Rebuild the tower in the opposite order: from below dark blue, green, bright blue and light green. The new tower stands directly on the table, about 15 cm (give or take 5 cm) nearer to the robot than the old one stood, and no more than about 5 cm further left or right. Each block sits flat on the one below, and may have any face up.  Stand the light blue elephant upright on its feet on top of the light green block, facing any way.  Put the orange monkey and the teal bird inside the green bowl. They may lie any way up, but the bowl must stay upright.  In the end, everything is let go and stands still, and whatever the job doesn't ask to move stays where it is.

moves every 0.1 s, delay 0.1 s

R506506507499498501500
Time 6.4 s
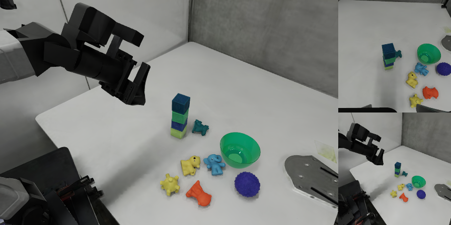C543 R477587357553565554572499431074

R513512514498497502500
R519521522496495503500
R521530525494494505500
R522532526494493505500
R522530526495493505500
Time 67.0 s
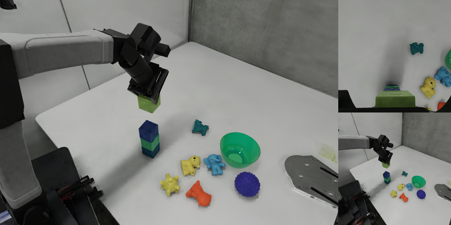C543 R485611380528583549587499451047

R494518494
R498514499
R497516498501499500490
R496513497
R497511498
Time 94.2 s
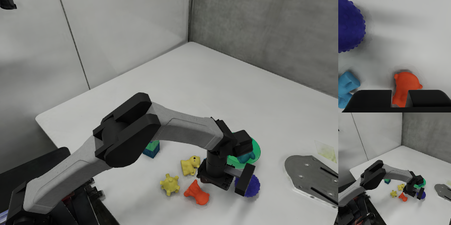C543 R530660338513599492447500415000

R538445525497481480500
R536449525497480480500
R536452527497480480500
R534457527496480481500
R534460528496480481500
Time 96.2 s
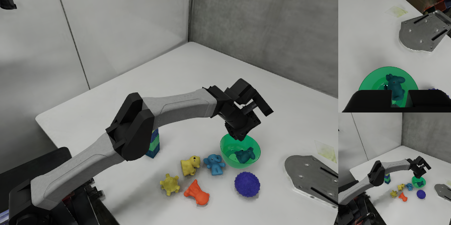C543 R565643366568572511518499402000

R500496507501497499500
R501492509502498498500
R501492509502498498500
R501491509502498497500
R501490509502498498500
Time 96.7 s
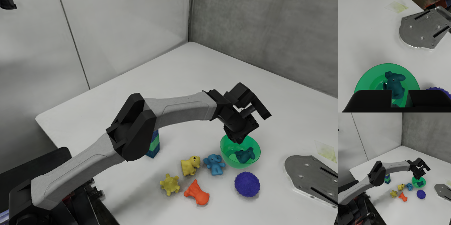C543 R565646366568573511518498402000

R499491507502498499500
R499488507502498499500
R500487508502498498500
R500488507502498498500
R500488506502498498500
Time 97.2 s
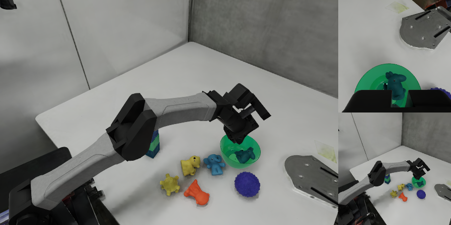C543 R565647366568573511518498402000

R501488504
R501488502
R502486501
R502486501
R503487501
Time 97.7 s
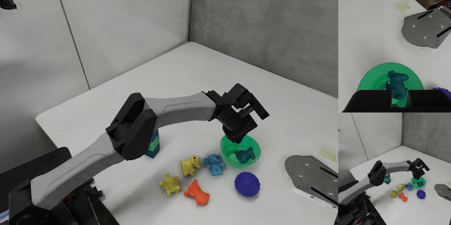C543 R564648367567573512520498402000

R503487501
R503491500
R502495500
hold
hold
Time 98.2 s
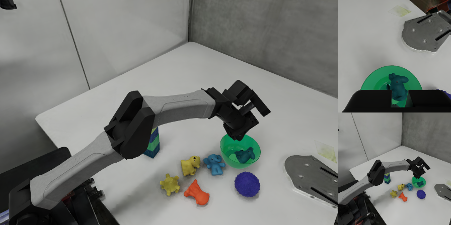C543 R565644368568572513520499402000

hold
R496492496500502501514
R491484493501504503507
R480486486502509506511
R473492481504513508500
R468504478505516510515
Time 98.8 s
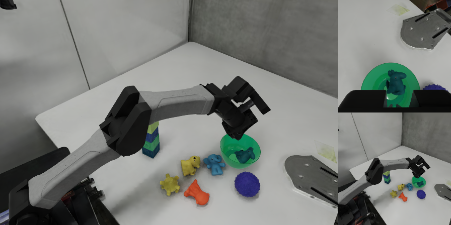C543 R562641366567573512519500402006

R468514477505518510506
R468521475504519511513
R469521472504520511507
R470519471504521510513
R471516471504521509507
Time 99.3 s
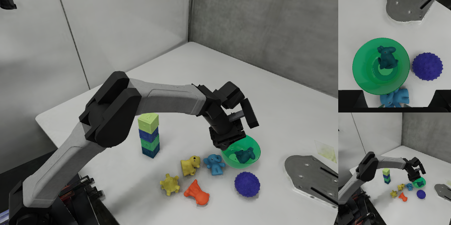C543 R546644359556583505500506400032

R472514473504521508513
R472515473503521509507
R471516473503521509512
R470518472503521510507
R468519472503520510513
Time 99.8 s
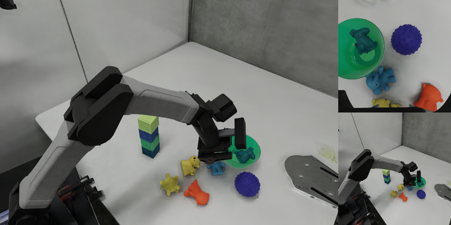C543 R535647351547588499480510403050

R468520474503519510508
R477515482502515508500
R481514485503513507507
R481514486502512506508
R479515485502511507500
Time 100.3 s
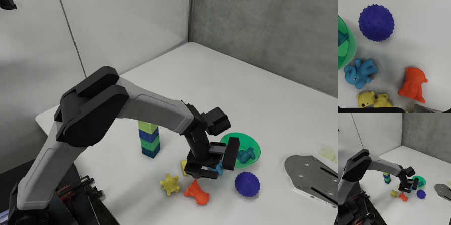C543 R524653342536593492460508409069

R484514487502510506500
R489513490502508504500
R492512492502507503500
R493512493501506503500
R493512493501505503500
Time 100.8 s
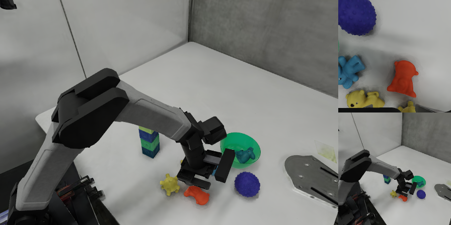C543 R520656339531595491452508413071

R493514493501505503500
R491515492500505504500
R492514493500504504500
R493512494500504503500
R494512494500503503500
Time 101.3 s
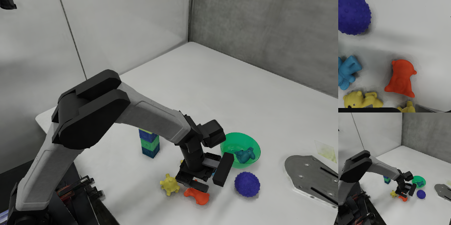C543 R519658338530595492450509414071

R493512494500503503500
R494511494499503503500
R493510494499503503500
R495509495499502503500
R495508496499502503500
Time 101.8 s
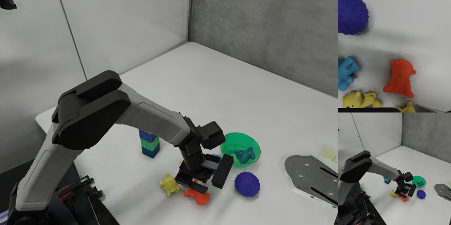C543 R518659338530595492449509415071

R497507497
R496507499
R496506499
R496506499
R497506499
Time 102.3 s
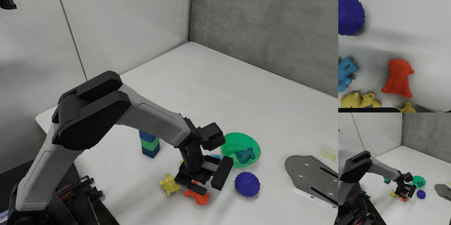C543 R518659337529595491447508416071

R499504500
hold
hold
R502499501
R502499501
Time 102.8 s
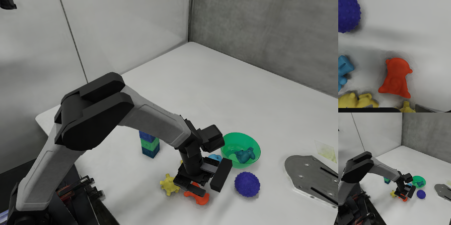C543 R517661337527596490447507416071

R502499501
R502499501
R501499501
R502499501
R501499501
R501499501
R502507499
R502514497500502500500
R501523497499501501500
R498528495499501503500
R500526496
R503521497
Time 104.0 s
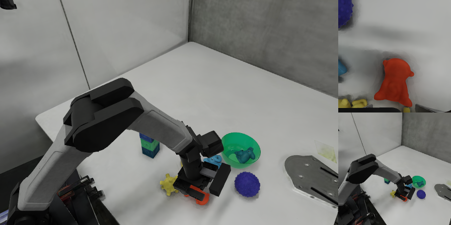C543 R516668336525596489446504416071

R507515499
R509512499
R510509498500501497500
R511505498500501496500
R510501498500501496500
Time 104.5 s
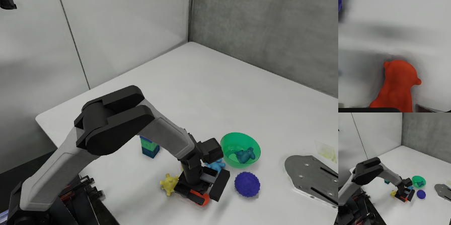C543 R517675337524597491446506416071

R508499498500501497500
R505499497
R505499497
R505499497499501498460
R505499497499501498460
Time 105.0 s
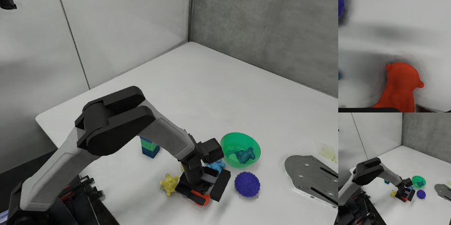C543 R519675337526596491446507416065

R504499497499501499460
R503499497499501499460
R503499498499500499460
R502499499500500499460
R502495500
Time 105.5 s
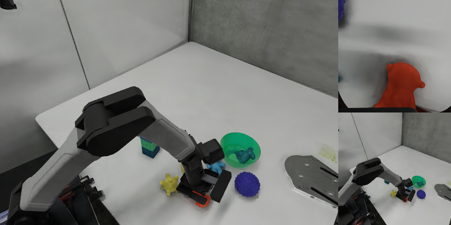C543 R519675337527596491446507416057

R502490500
R502485501
R503481502500500498490
R503481502501500498490
R501481501501500499490
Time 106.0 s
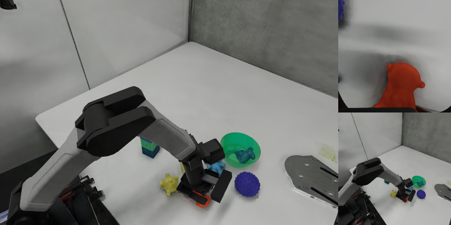C543 R519674336526596490445506416057

R501481502
R504481503
R506481503501500497490
R506481503501500497490
R506481503502500496490
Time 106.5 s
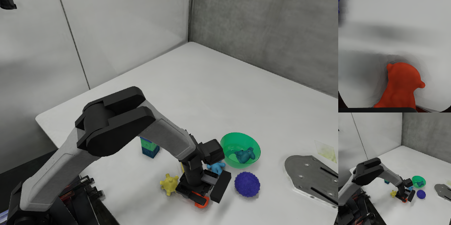C543 R518674336524596489445504416057

R506481504502500496490
R505483503502500497490
R502489502
R498497501
R497502500
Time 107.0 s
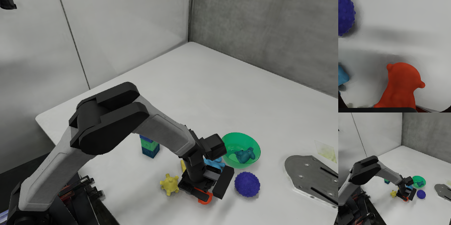C543 R520669336528595491445508417057

R497502500
R497502500
R497502500
R497502500
R497502500
R497502500
R497502500
R498502500
R498502499
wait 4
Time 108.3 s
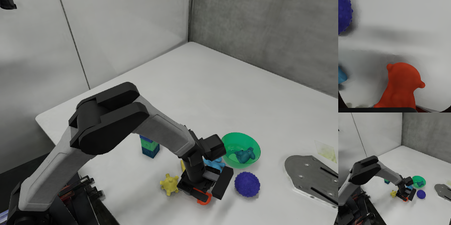C543 R520670336527596490445507417057

hold
R500486500500498498490
R501471501501496496490
R508449507503493492490
R518433515505489488490
R525438523506488487490
R529450529505487488490
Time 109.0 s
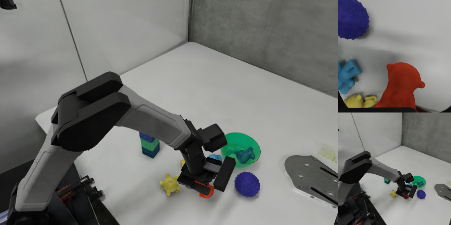C543 R521656337533594495450513415057

R533465533505487489490
R531473537504487490490
R531482538504488491490
R530493538503489493490
R527504536502489495490
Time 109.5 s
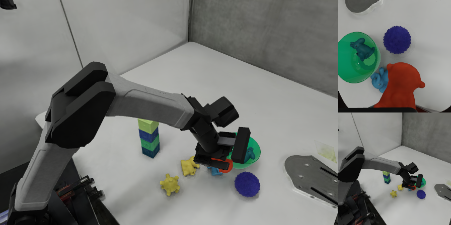C543 R533641347548588506462526411057

R526509536502489495490
R527506536502489495490
R530503538502489493490
R531501539502489493490
R529504538502489493490
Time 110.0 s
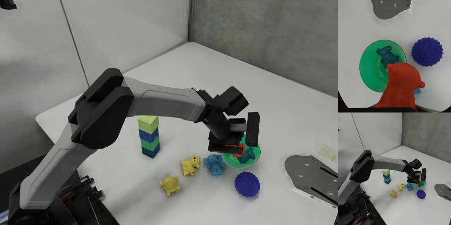C543 R547639361555582516475534409057

R527508538502489494490
R525512536502489494490
R516514527501492496490
R512517524500492497490
R513518524500492497490
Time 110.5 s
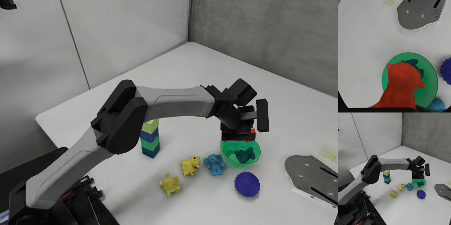C543 R558638372561575525487540409057

R513518524501492496490
R508519520500493497490
R504522516500494498490
R503521514500495498490
R502521512500495498490
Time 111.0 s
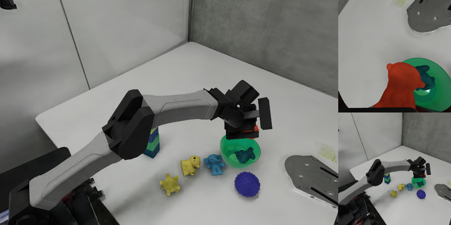C543 R562640377562573530493542410057

R501522511499495499490
R499525510499495499490
R499527510499496499490
R498528509499496500490
R494529507498496502490
